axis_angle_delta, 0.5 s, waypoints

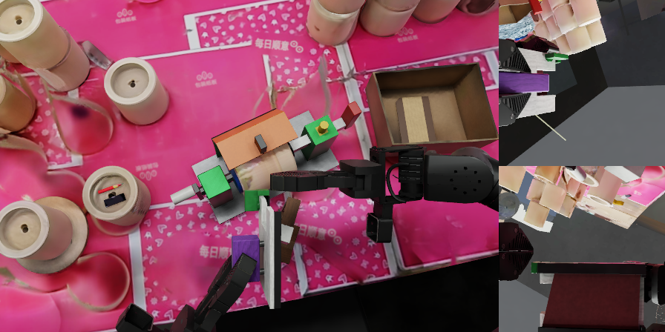R 342 -55 338, 17 98 13, -43 -4 90, 0. L 229 33 364, 62 -74 26, -42 -3 91, 24. Camera 213 28 1021, 24 -6 -97, -25 -97 0

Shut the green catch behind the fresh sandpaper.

right position: -0.1 -1.2 -0.4; rotation: -0.94 0.32 -0.04 0.3
left position: 0.0 0.0 0.1; gripper: 0.0
